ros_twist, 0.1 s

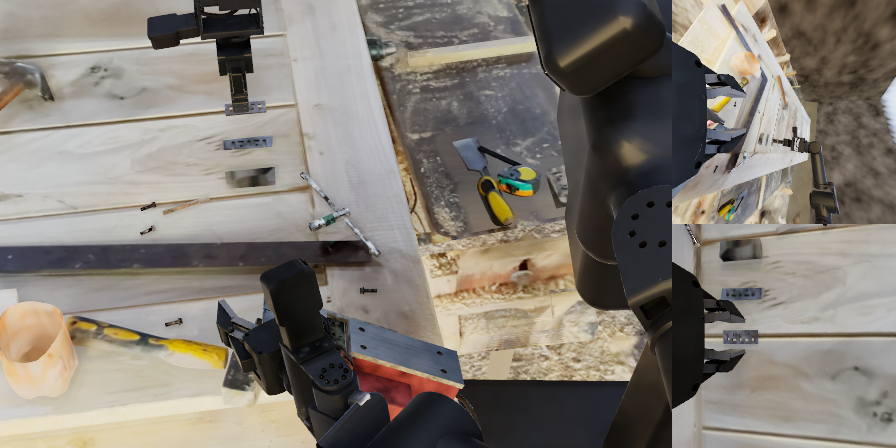R 495 -408 23, -1 0 -100, 14 -99 0, 43. L 419 182 276, 47 -81 -34, -86 -50 0, 51. Camera 317 806 1173, 1 -63 -77, -100 -1 0

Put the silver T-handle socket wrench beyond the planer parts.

right_twist: {linear: {x: -0.077, y: 0.109, z: 0.207}, angular: {x: 0.10, y: -0.11, z: 0.20}}
right_gripper: {position: 0.044}
left_twist: {linear: {x: 0.000, y: 0.000, z: 0.000}, angular: {x: 0.00, y: 0.00, z: 0.00}}
left_gripper: {position: 0.051}
